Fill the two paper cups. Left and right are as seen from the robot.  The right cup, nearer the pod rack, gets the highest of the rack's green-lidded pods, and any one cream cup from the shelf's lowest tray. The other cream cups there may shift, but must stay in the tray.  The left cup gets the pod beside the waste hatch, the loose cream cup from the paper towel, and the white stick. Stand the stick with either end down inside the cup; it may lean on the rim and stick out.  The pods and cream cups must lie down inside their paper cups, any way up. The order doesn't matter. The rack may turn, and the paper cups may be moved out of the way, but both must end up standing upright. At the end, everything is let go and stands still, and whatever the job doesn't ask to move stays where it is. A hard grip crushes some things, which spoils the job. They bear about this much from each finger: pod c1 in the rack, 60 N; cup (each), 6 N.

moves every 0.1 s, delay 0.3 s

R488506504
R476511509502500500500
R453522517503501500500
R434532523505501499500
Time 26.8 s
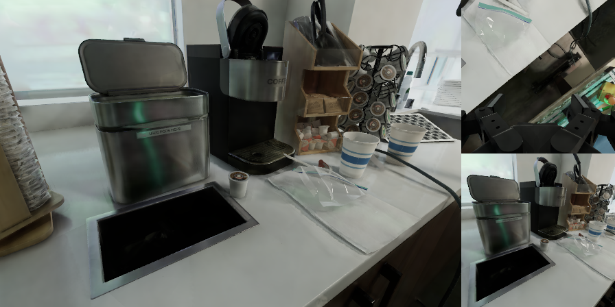C523 R586493323501600500599499487085

R418541528506501499500
R408547531506501499500
R402550532506501499500
R399551533506501499500
R397551533507501499500
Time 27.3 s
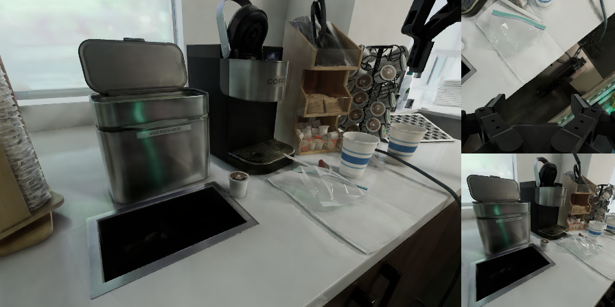C523 R569501330501600505599499486085

R396551533507501499500
R396551534507501500500
R396552534507501500500
R401550533507501500500
R405548531507501499500
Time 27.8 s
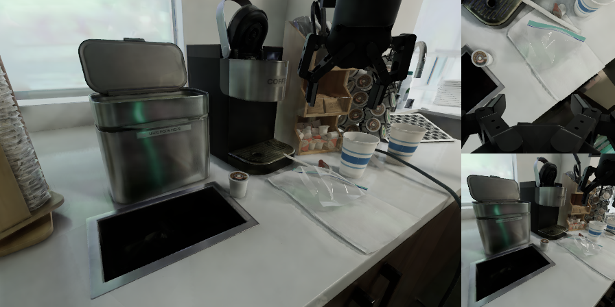C523 R542514341503599511599499485085

R422540525506501499500
R437533520505501499500
R458523513
R474515508
R486509504
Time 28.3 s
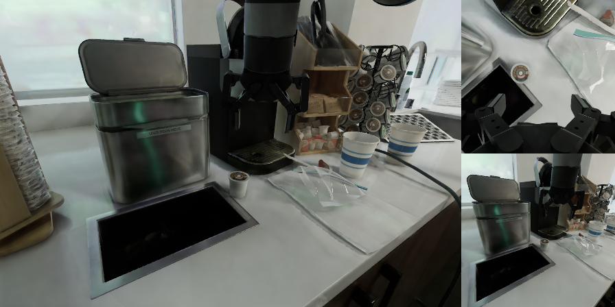C523 R512529353503598519599500483085

R493505502
R497503500
R499502500
hold
hold
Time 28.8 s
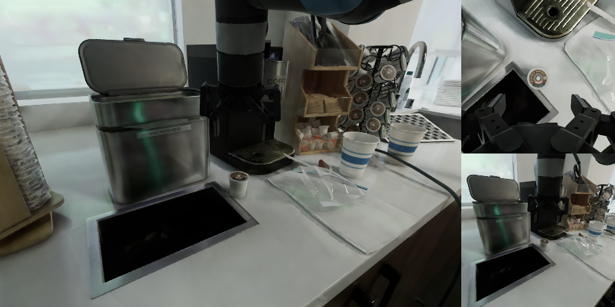C523 R506532355504598521599500483085

hold
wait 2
R500510503498498500483
R501520506497496500483
R501540512495492500483
R502557517494490501490
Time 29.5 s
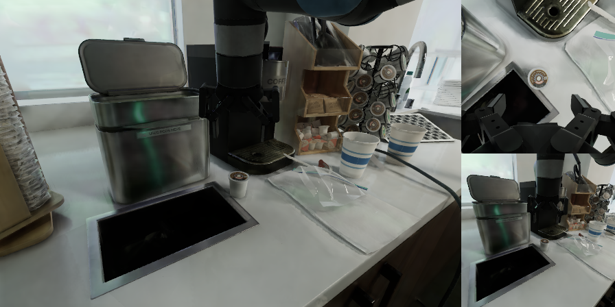C523 R506532355504598521599500483085

R503564517494490501494
R503565516494490501500
R503556511496493500500
R502547506497496500500
R502532503498498500500
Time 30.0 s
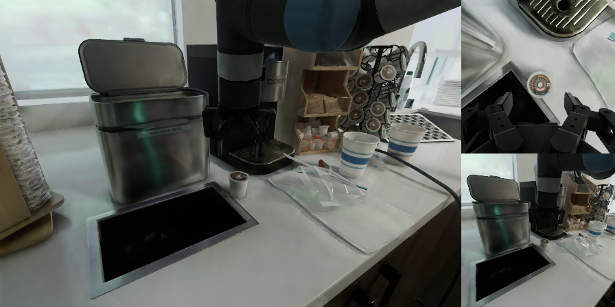C523 R506546359502599516600500492068

R502521501
R502512500
R501507500
R501504500
R501503500
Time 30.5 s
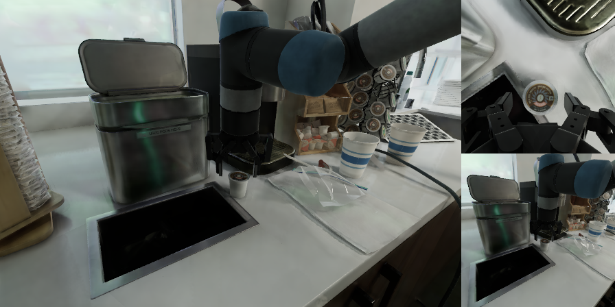C523 R506556361501599514600500495068

R501502500
hold
hold
hold
hold
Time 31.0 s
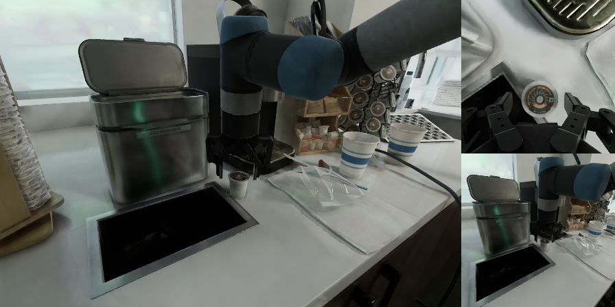C523 R506557361501599514600500495068

hold
R500499500500500500460
R500499500500500500460
R500499500500500500460
hold
R500499500500500500460
R500500500500500500460
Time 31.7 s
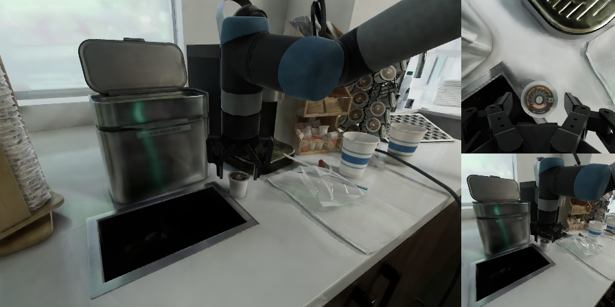C523 R507558361501599514600500495062

R500500500500500500460
R502487498500500500460
R503475496
R518455497500498500490
R532438499501496500490
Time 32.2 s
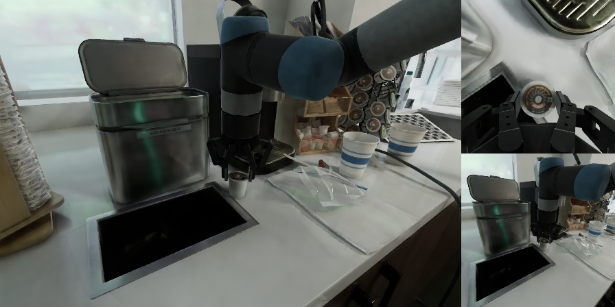C523 R507558361501599514600500495045

R551429504501494500490
R566425508501492500490
R579431515500491500490
R588438520500489500490
R595452526500489501490
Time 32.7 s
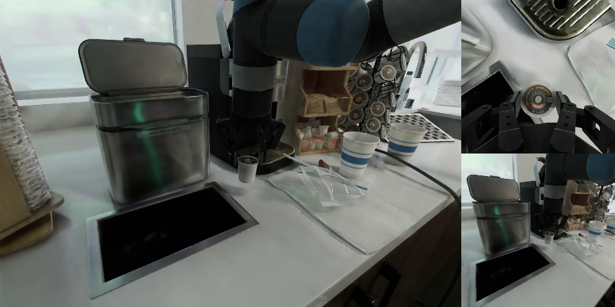C523 R513545360501599514600499498045

R599463531500488501490
R602476535500487501490
R603485539500487500490
R604492541501487500490
R604495542501487500490
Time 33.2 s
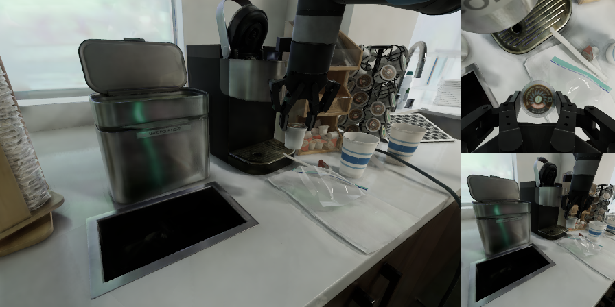C523 R543527367499599513599500510045

R599497541501488500490
R594498539501488500490
R577498532501490500490
R562499526500492500490
R541499517500495500490
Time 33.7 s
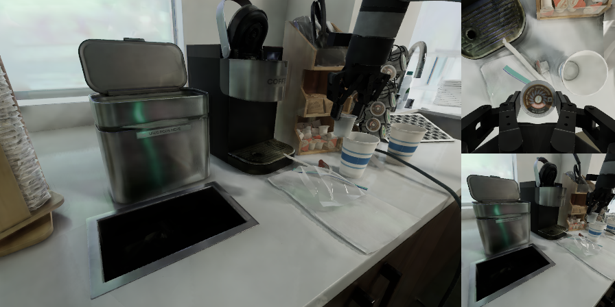C523 R574525379497599513597500524045

R525499510500497500490
R513499505
R506499503
R503499502
R501499501
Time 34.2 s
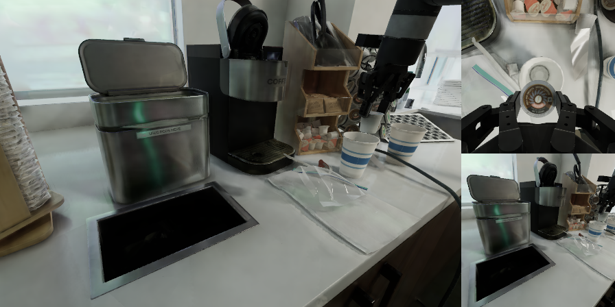C523 R589525384496599513595500530045

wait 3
R497509505
R494519509
R495531509
R495541507
R497543504
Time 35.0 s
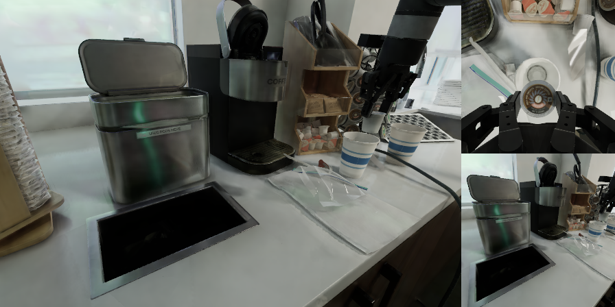C523 R590525385496599513595500530045

R498543501
R498533499
R499523499
R499514498
R499509498
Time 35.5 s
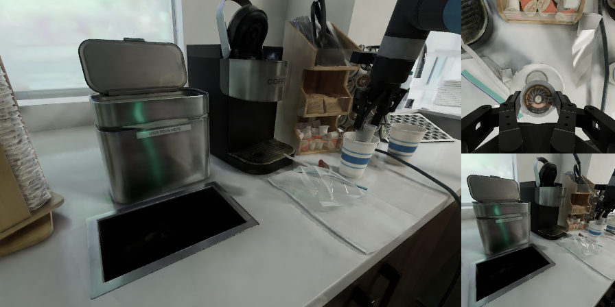C523 R589536387496599514595500530045

R499506498
R499505498
R499504498
R499503499
hold
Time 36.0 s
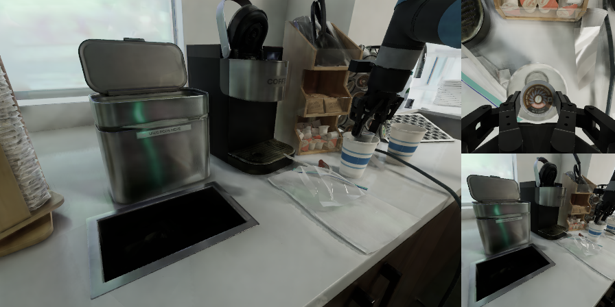C523 R589539387496599514595500530045

hold
hold
hold
R501499500500500500514
R501499501500500500509
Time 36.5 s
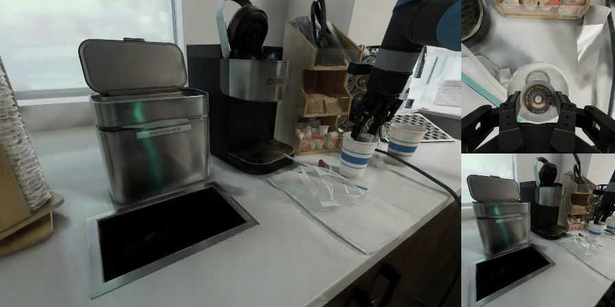C523 R588540387496599513595500530045

R501499501500500500509
R500499501500500500509
R500499501500500500509
R500499500
hold
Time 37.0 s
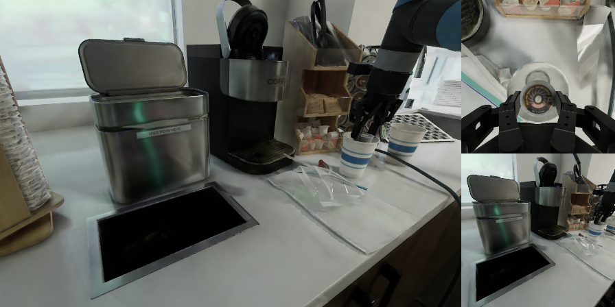C523 R588540387496599513595500530050

hold
hold
R500487500501500500482
R500475500501500500482
R493469488508514500482
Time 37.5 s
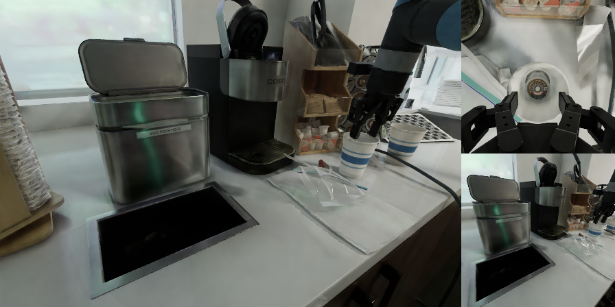C523 R588540387496599513595500530054

R485465476515529499490
R477474463523544499493
R471483453528555498500
R471502453531559498500
R473517455532560498500
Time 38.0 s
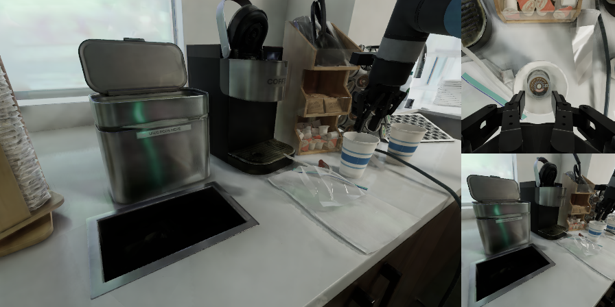C523 R587534385499598518598498521036

R484539473526547499500
R494555489520535500500
R502567503514523500500
R508573512509515500500
R509569515505509500500
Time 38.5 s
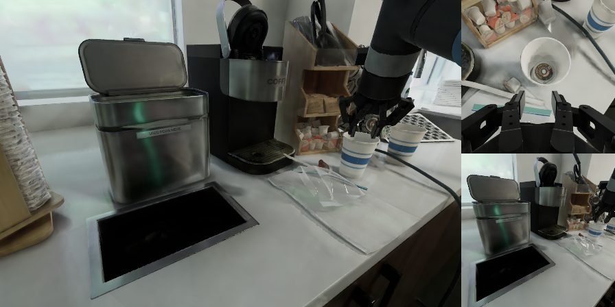C523 R579536373520589540593496463036

R510563515503505500500
R512549516501503500500
R513536516
R519523518
R523514519
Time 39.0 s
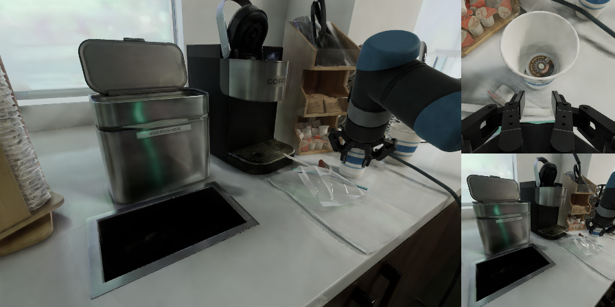C523 R581557377528585545585500448036

R527509519
R529505520
R531503520
R531503520
R529502519
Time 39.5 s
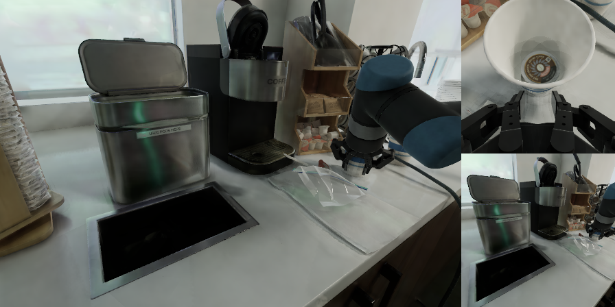C523 R587562382528585545585500447036

R528501518
R520501514
R513500509
R507500505
R503500503
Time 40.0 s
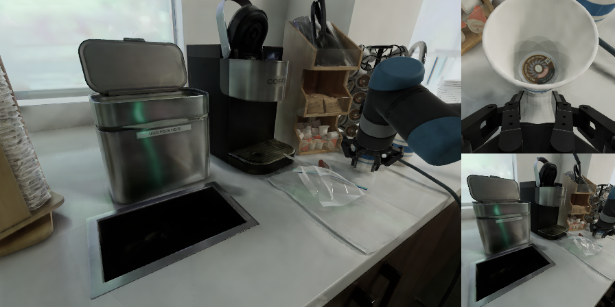C523 R596563388528585545585499447036

hold
hold
hold
hold
hold
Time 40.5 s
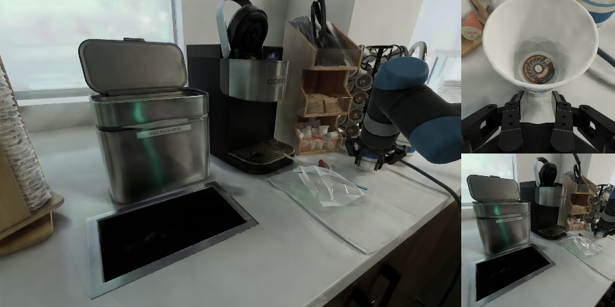C523 R599563389528585545585500447036

R496492492500500500528
R492484485500500500528
R486461476503495501528
R482442469505490501528
R482422467508483501516
R484410468511477502500
R502407483513472502500
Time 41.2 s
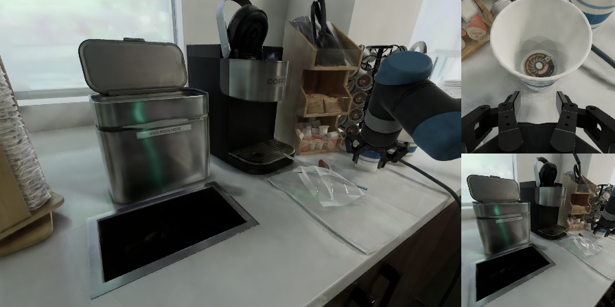C523 R596557386527584546586501449061

R519409497515468502500
R541418516516467502500
R556427530517466502500
R566435541518466502500
R572440547518466502500
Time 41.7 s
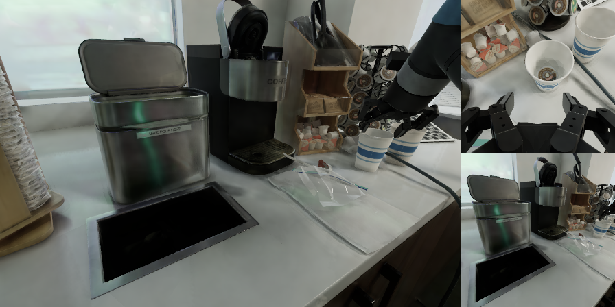C523 R595533381513579560595507470064

R574444553518466502500
R575445557519465502500
R573447561520464503500
R572450565520463503500
R570452569520462504500
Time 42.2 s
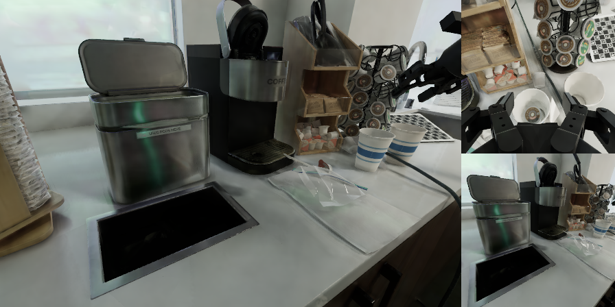C523 R614514394487568573599511507064

R569455572521461504500
R564459570520462504500
R560462567519464504500
R549469555516471504500
R539475544513477503500
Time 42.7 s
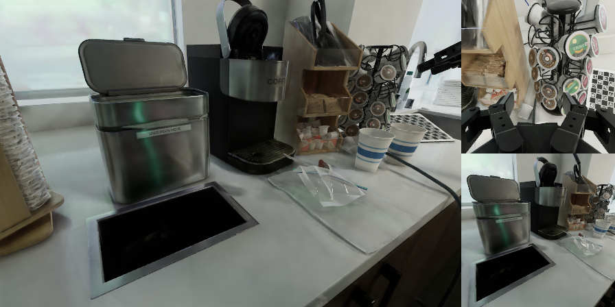C523 R636500413456552573588508548064

R526484529508485502500
R516490517505491501500
R508495509502496501500
R504498504
hold
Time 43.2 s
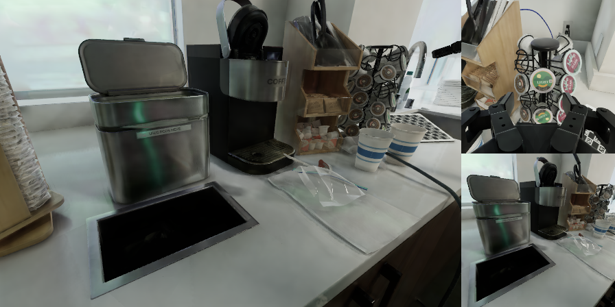C523 R650491428434540564570501572064

hold
hold
hold
hold
hold
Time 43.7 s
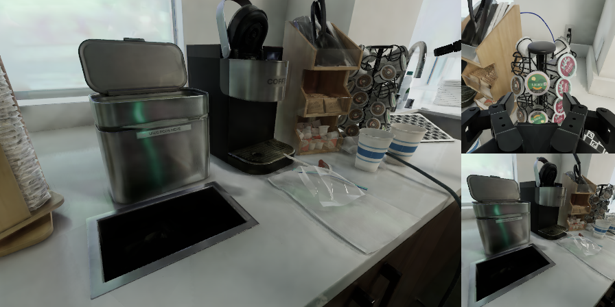C523 R652490430432539563568500573064

R493503504
R487506509499501499500
R476512517498503498500
R467517524498504497500
R467519525498504497500
R468518524498503498500
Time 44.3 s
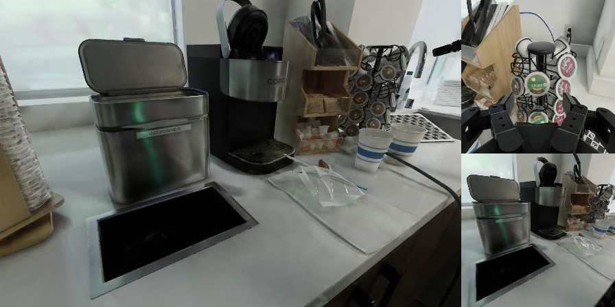C523 R651490431433539563568500573064

R474516520
R478514517
R485510512
R490507508
R494504504
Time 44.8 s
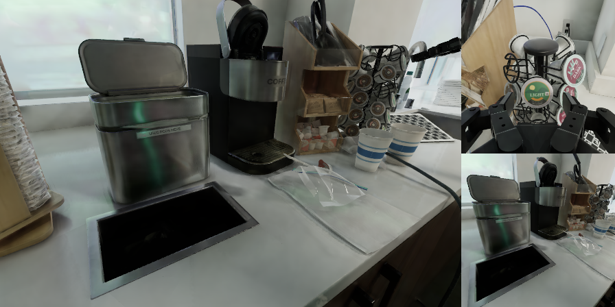C523 R643495438436542564571500571064

R496502502
R498501501
R498500501
hold
hold
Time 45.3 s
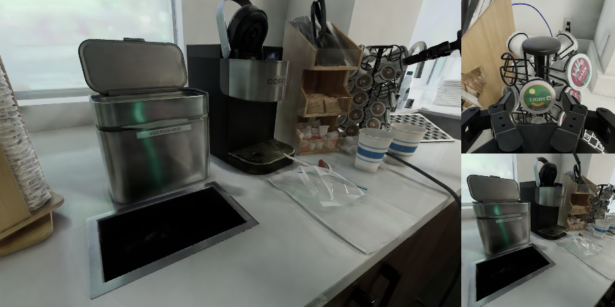C523 R640497441436542564571501571064

R499500500501499500500
R499500500
hold
hold
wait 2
R501499499499499500500
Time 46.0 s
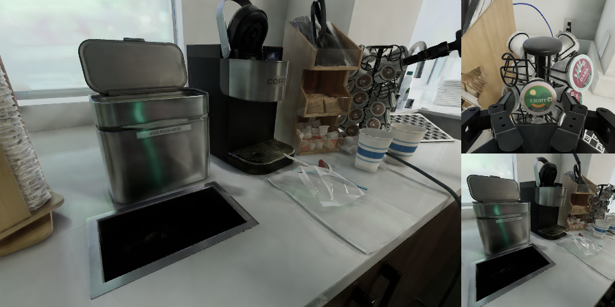C523 R639497441435542564570500571064

hold
hold
hold
hold
hold
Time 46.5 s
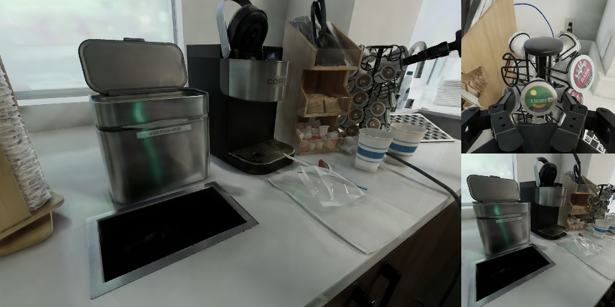C523 R639497441435542563570500572064

hold
hold
hold
R500499500501501499460
R500499500501501499460
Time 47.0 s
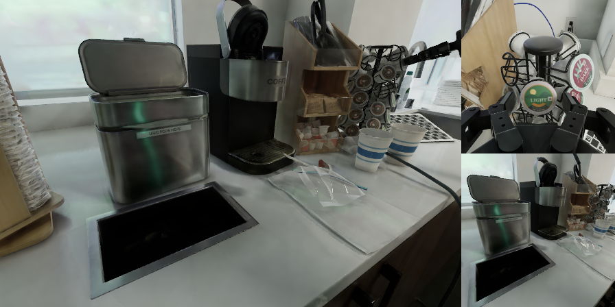C523 R640497441435542563569501572064

R500499500500500500460
hold
R499501500500500500460
R499501500500500500460
R499501500500500500460
